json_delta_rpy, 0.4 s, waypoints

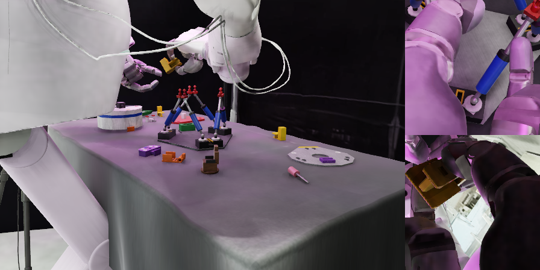R 338 -10 239, 12 84 -52, 3 -53 -85, 16, tips -47 -85 193, -46 -109 193, -27 -78 95, -8 -80 90, 11 -87 79. L 336 91 198, 66 -75 -5, -64 -53 -55, 30, tips -51 75 194, -49 115 194, -30 81 94, -8 84 90, 10 90 79. Camera -225 -891 267, 58 78 -22, 80 -60 0

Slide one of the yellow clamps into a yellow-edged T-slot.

{"right": {"position": {"x": 0.0, "y": 0.0, "z": -0.1}, "rotation": {"roll": 0.1, "pitch": 0.0, "yaw": 0.0}, "grip": 0.00, "thumb": {"thumb_x": -0.1, "thumb_y": 0.2, "thumb_z": 0.1}, "index": {"index_x": -0.3, "index_y": -0.8, "index_z": 0.3}}, "left": {"position": {"x": -24.5, "y": -34.0, "z": 9.5}, "rotation": {"roll": -13.8, "pitch": 13.6, "yaw": -3.6}, "grip": 0.34, "thumb": {"thumb_x": 0.2, "thumb_y": 0.5, "thumb_z": -0.2}, "index": {"index_x": 0.0, "index_y": -0.1, "index_z": 0.0}}}
